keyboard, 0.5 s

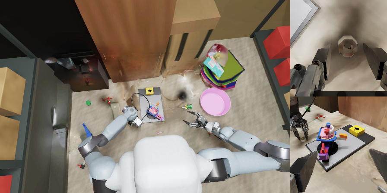R 279 1259 296, -79 36 50, 53 0 85, 75. L -114 1478 294, 1 100 0, -66 1 -76, 45. Camera 1493, -1 94 34, 100 1 0

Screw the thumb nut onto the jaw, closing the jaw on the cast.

R> x1 L> x33
